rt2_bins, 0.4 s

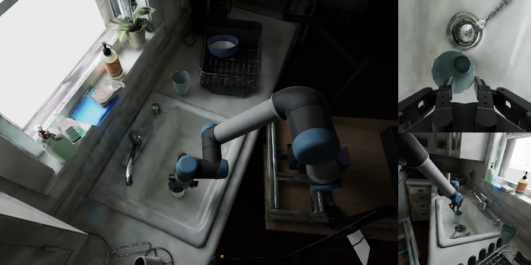R 576 187 -18, 12 -2 -99, -98 14 -12, 32. Camera 475 498 1142, 3 -45 -89, -100 -8 0

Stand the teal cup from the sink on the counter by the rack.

0 129 128 129 128 129 129 158
